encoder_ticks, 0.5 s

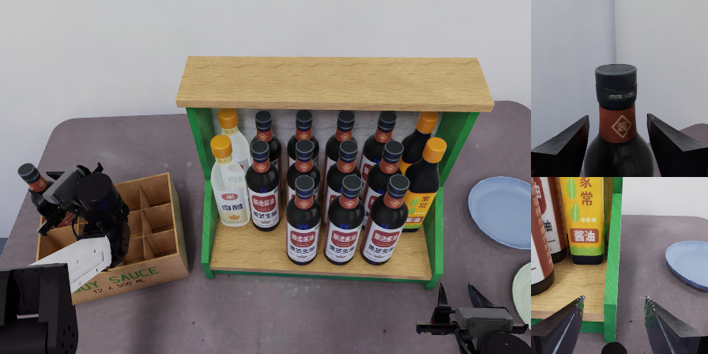R joints 3 31 6 12 4 0, 275 -297 136, 97 -1 -26, -1 -100 0, 46. L joints 5 109 62 49 -60 0, 459 492 214, 42 91 0, 91 -42 -1, 46. Camera -21 3 871, 60 5 -80, 2 -100 -5
2080,2404,2112,2181,2093,2051,46,2105,3291,2748,2605,1370,2052,46

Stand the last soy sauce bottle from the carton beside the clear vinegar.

2080,2404,2112,2181,2093,2051,46,2131,3314,2785,2586,1396,2046,9
